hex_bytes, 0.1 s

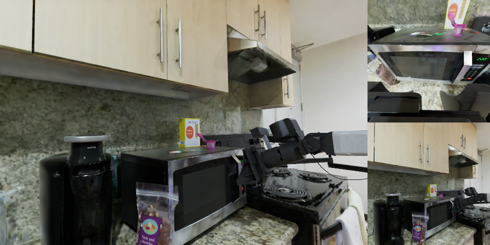R 204 172 605, -71 38 60, 66 5 75, 73. Camera 378, 0 -5 100, 100 2 0

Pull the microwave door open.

7E89378517C086B7F901E
